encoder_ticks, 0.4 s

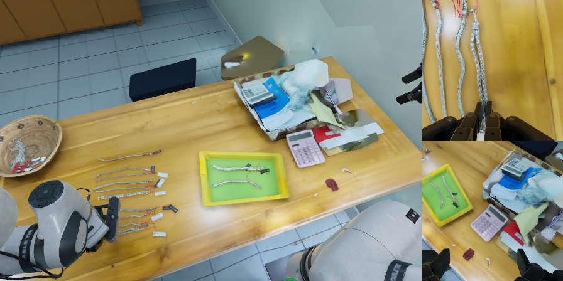R joints 18 -50 -61 -126 -15 104 -71, 306 -629 392, 36 31 -88, 63 -78 -2, 89. L joints -7 6 1 -169 4 175 91, 318 266 14, 1 1 -100, -98 21 0, 10. Camera 2 1 862, 55 -18 -82, -32 -95 0
2249,1477,1358,612,1876,3234,1240,89,1966,2112,2057,125,2095,4039,3083,10

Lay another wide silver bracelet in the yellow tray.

2249,1477,1358,612,1876,3234,1240,89,1965,1984,2042,109,2065,3921,3098,0
